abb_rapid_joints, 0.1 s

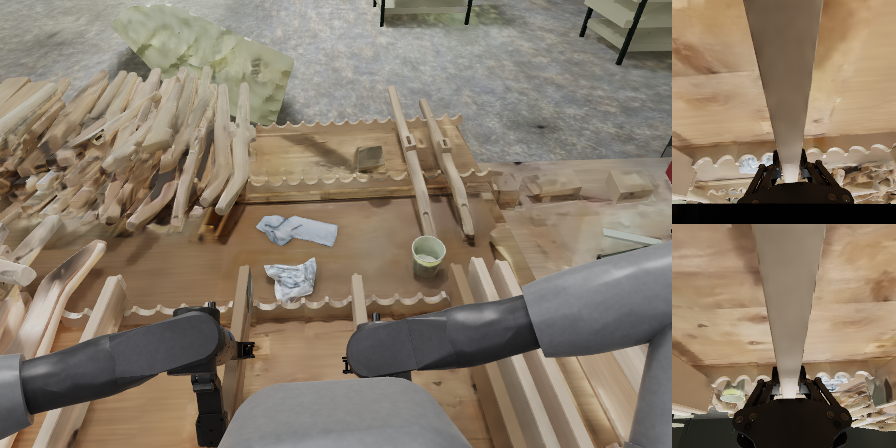R joints 127 23 -120 -121 -6 8 62, 388 -49 96, 49 1 -87, -1 100 0, 21. L joints -119 57 117 -126 23 -15 -69, 423 183 95, 49 1 -87, -1 100 0, 21. Camera -45 20 790, 76 -3 -65, -4 -100 0
T_ROB_R: MoveAbsJ [126.8,23.1,-120.2,-121.0,-6.1,7.6,61.7], vmax, fine, tool0;
T_ROB_R: g_MoveTo 21.1;
T_ROB_L: MoveAbsJ [-119.3,56.5,117.0,-125.7,23.0,-15.2,-68.5], vmax, fine, tool0;
T_ROB_L: g_MoveTo 21.0;

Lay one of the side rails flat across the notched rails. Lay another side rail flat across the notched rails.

T_ROB_R: MoveAbsJ [128.6,23.7,-119.5,-121.0,-4.4,6.2,62.2], vmax, fine, tool0;
T_ROB_R: g_MoveTo 0.0;
T_ROB_L: MoveAbsJ [-124.6,55.8,120.0,-125.3,19.4,-16.3,-67.5], vmax, fine, tool0;
T_ROB_L: g_MoveTo 0.0;
